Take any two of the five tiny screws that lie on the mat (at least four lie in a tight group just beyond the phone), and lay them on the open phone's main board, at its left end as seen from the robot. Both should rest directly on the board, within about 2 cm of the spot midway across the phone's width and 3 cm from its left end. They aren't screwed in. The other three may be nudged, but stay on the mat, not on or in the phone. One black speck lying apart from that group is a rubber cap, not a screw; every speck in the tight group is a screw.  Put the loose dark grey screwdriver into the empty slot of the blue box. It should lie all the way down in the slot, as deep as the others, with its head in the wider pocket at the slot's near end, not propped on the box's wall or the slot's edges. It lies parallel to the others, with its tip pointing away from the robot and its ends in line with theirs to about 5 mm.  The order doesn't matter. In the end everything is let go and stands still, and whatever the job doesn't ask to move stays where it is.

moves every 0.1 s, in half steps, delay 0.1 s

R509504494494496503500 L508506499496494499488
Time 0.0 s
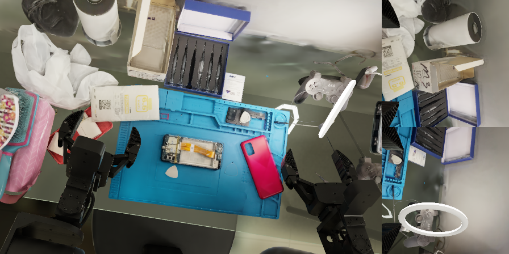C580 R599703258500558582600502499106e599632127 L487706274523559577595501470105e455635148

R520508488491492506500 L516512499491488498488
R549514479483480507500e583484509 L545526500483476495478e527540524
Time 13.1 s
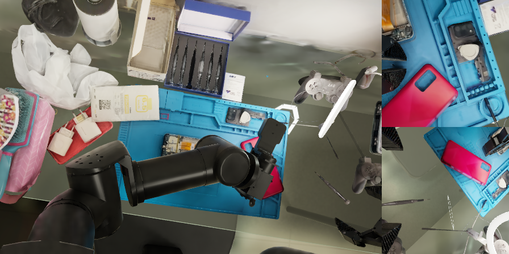C580 R633724223472591532575500566106e639612136 L568750250508599515589500455012e485662233

Le498496511
L498502502500500500488e496496511
L496502503500502500488
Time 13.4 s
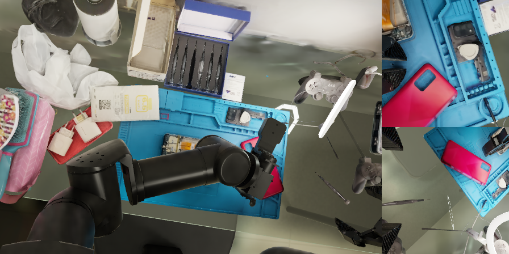C580 R633724223472591532575500566106e639612136 L568750251508599515589500455007e485662233

L498502500500500500493
hold
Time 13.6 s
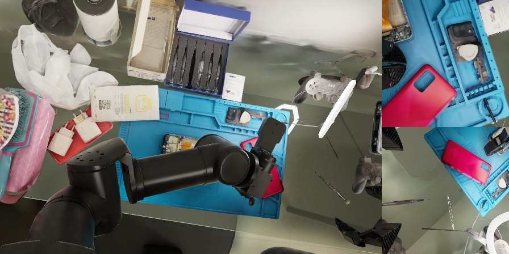C580 R633724223472591532575500566106e639612136 L568750251508599515589500455002e485661234

hold
hold
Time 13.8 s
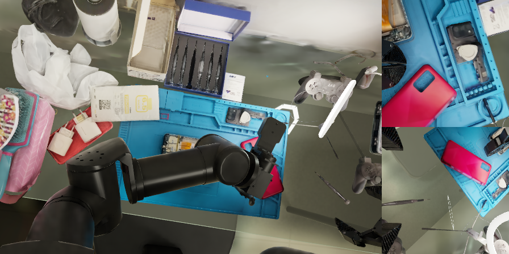C580 R633724223472591532575500566106e639612136 L568750251508598515589500455002e485661234

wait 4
L494488499
L488474500
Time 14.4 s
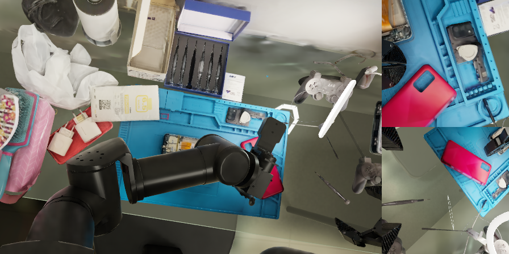C580 R633724223472591532575500566106e639612136 L567750251507599515589500455002e484662234

L459460511502490498499
L429452523503482495499
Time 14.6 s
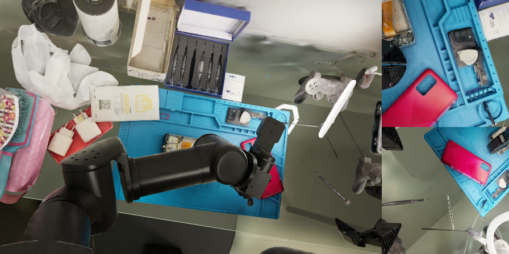C580 R633724223472591532575500566106e639612136 L564746252507598516590500457002e479662233

L401466528504478497499
L396476529504476497499
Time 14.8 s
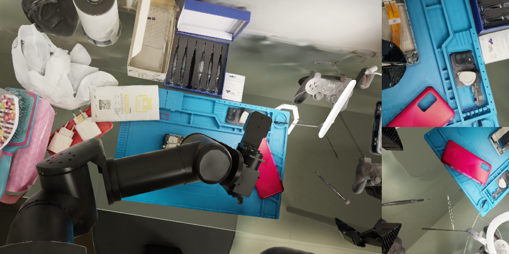C580 R633724223472591532575500566106e639612136 L553742255506598519593501464002e469662232

L389492528504476497499
L387502529506476497499
